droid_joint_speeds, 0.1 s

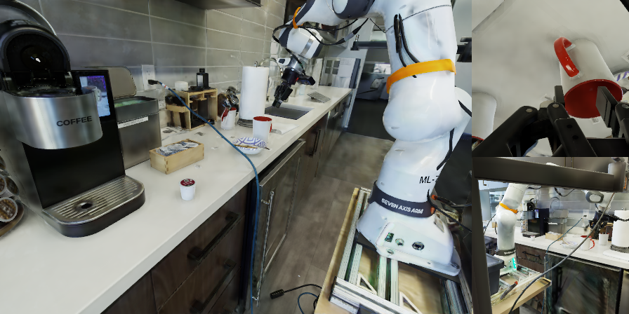R joints -23 24 -27 -95 37 108 -108, 521 -392 170, 23 32 -92, -71 70 7, 36. Camera 88 642 376, 48 -78 -41, -83 -55 6

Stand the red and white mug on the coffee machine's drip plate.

[0.13, 0.08, 0.14, -0.07, 0.06, 0.25, 0.13, 0.59]
